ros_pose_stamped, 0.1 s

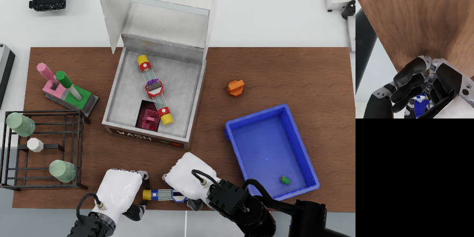R 234 28 49, -37 37 -85, 70 71 1, 36, tips -56 110 186, -63 170 204, -63 120 151, -83 124 141, -103 129 132. L 233 101 45, -4 -58 -81, 100 -9 1, 20, tips 36 116 188, 39 174 198, 43 127 147, 64 131 139, 85 135 132. Camera 159 4 976, 26 3 -96, 2 -100 -3
right_pose: {position: {x: 0.2342, y: 0.0275, z: 0.0487}, orientation: {x: -0.365, y: -0.890, z: -0.106, w: 0.251}}
right_gripper: {position: 0.0356}
right_thumb: {thumb_x: -0.0560, thumb_y: 0.1105, thumb_z: 0.1862}
right_index: {index_x: -0.0625, index_y: 0.1698, index_z: 0.2038}
right_middle: {middle_x: -0.0631, middle_y: 0.1197, middle_z: 0.1506}
right_ring: {ring_x: -0.0833, ring_y: 0.1244, ring_z: 0.1408}
right_little: {little_x: -0.1033, little_y: 0.1294, little_z: 0.1318}
left_pose: {position: {x: 0.2332, y: 0.1010, z: 0.0452}, orientation: {x: 0.703, y: 0.642, z: -0.222, w: 0.210}}
left_gripper: {position: 0.0201}
left_thumb: {thumb_x: 0.0360, thumb_y: 0.1157, thumb_z: 0.1877}
left_index: {index_x: 0.0387, index_y: 0.1737, index_z: 0.1981}
left_middle: {middle_x: 0.0430, middle_y: 0.1267, middle_z: 0.1466}
left_ring: {ring_x: 0.0644, ring_y: 0.1315, ring_z: 0.1395}
left_little: {little_x: 0.0854, little_y: 0.1351, little_z: 0.1323}

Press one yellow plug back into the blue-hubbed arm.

right_pose: {position: {x: 0.2346, y: 0.0267, z: 0.0477}, orientation: {x: -0.366, y: -0.890, z: -0.104, w: 0.251}}
right_gripper: {position: 0.0000}
right_thumb: {thumb_x: -0.0561, thumb_y: 0.1100, thumb_z: 0.1864}
right_index: {index_x: -0.0626, index_y: 0.1696, index_z: 0.2038}
left_pose: {position: {x: 0.2325, y: 0.0916, z: 0.0470}, orientation: {x: 0.705, y: 0.638, z: -0.226, w: 0.213}}
left_gripper: {position: 0.0000}
left_index: {index_x: 0.0387, index_y: 0.1735, index_z: 0.1981}
